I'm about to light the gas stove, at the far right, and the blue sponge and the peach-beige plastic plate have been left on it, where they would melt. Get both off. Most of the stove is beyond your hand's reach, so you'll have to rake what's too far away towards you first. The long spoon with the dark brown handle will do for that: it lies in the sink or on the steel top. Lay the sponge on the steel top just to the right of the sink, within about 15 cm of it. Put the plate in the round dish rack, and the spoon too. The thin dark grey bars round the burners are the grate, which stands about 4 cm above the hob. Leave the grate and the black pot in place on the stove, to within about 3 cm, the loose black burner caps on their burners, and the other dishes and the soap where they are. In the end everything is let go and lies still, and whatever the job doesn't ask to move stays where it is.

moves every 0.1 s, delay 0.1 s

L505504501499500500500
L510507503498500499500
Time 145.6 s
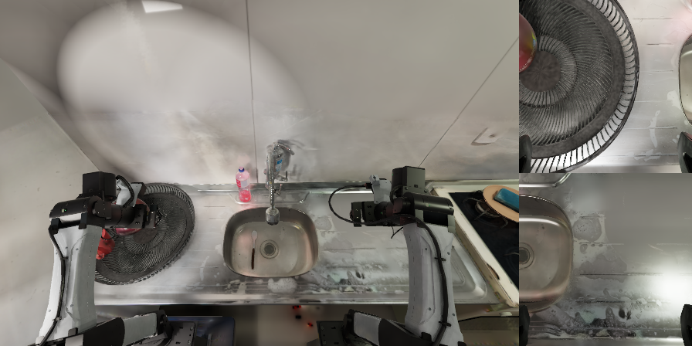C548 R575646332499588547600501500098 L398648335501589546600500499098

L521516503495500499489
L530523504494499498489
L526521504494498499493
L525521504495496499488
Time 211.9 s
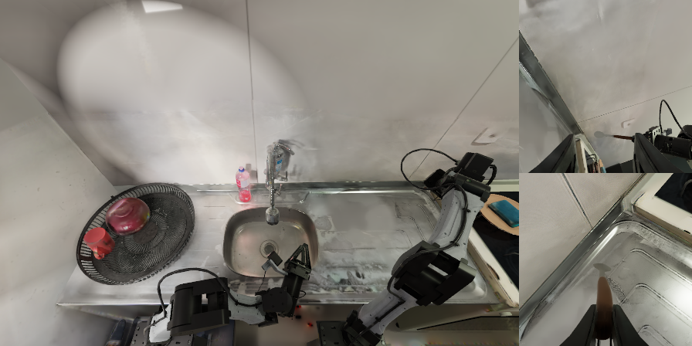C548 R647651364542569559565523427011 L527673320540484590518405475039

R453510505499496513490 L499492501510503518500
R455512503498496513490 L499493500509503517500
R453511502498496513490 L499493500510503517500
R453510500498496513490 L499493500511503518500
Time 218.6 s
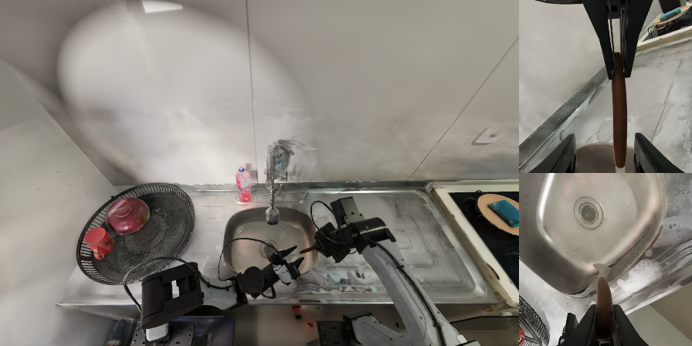C548 R538674319465591522553538424011 L525678319582497557552544427039

L514520509498500505500
L513521508498500505500
L511522505498500505500
L510521506498500505500
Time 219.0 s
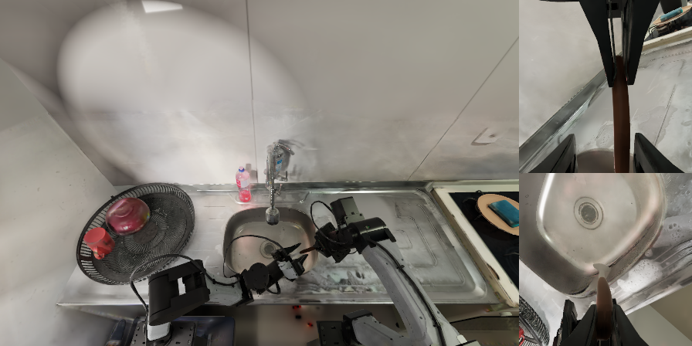C548 R538674319465591522553538424011 L528679321582497557552544427039

L509521507498500505500
L510520508498500505500
L509520506498500505500
L507520503498501505500
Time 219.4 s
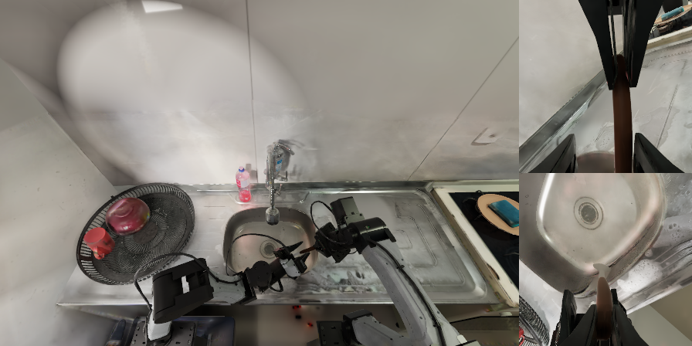C548 R538674319465591522553538424011 L530679323582497557552544427039

L505520502498501505500
L504519502498500505500
L504519502498500505500
L504519502498500505500
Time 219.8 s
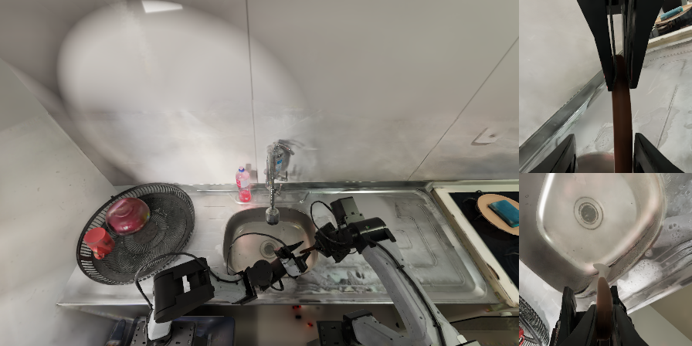C548 R538674319465591522553538424011 L531680323583497556552544427039

L503517501498500504500
L501511501499500503460
L501504500500500501460
L500499500500500500482
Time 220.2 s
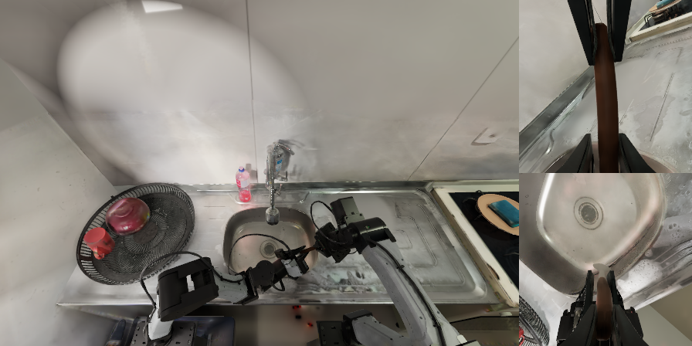C548 R538674319465591522553538424011 L532685323583502556549545426015

L500498501500499499490
L500498501500499499490
L500498501500499499490
L500498501
L500498501
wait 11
R500500499500500500530
R500500499500500500530
R500500499500500500523
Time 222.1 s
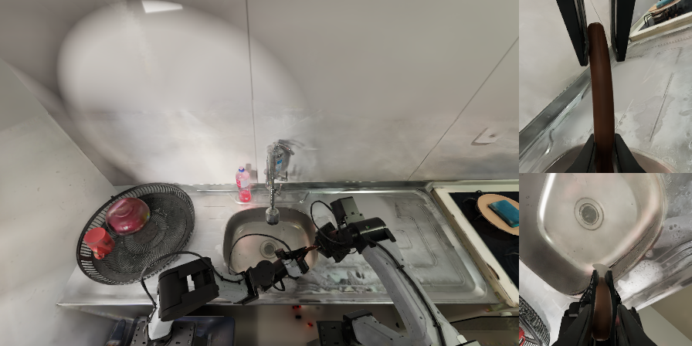C548 R539674319466591522552538424027 L532684324582502556550545426011

hold
L499502498
L499502498
L500502498
L500502498
L499502498
R504496500 L499502498
R508490499 L499502499
R518481501501501500500 L499502499
R526473505502503500500 L499502499
